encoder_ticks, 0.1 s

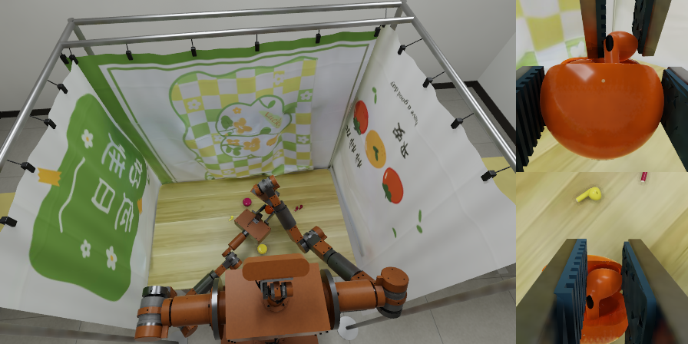R joints 147 -116 -110 -69 -21 126 64, 480 -69 162, 21 -29 -93, -72 -70 5, 16. L joints -83 -90 142 -103 25 13 -21, 462 -37 137, 68 -73 -6, -73 -68 2, 48. Camera -118 41 1395, 54 -3 -84, -8 -100 -2
3723,728,797,1263,1805,3484,2775,16,1099,1023,3667,875,2336,2201,1809,48

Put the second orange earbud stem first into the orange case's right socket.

3723,727,800,1263,1809,3486,2773,10,1094,1024,3669,871,2334,2201,1808,6
